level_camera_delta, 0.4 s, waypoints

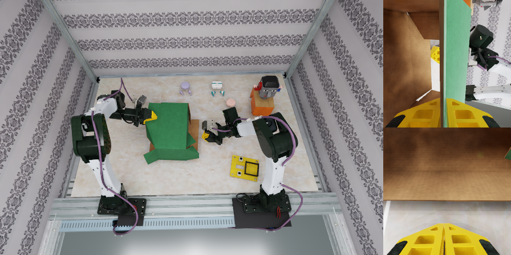R 50 937 474, -83 56 4, 4 0 100, 0. L -182 807 508, 94 34 5, 34 -94 -2, 2. Camera 956, -1 87 49, 100 1 0

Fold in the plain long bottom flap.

R455480500497500501500 L500500500500500500498
